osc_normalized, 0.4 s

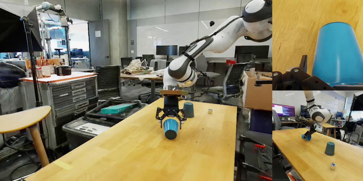R 518 43 36, -22 57 -79, 94 35 -1, 88. Camera 246 815 406, 51 -84 -21, -86 -51 -2

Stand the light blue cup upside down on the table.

[0.011, 0.017, 0.032, -0.428, -0.163, -0.003, -1.00]
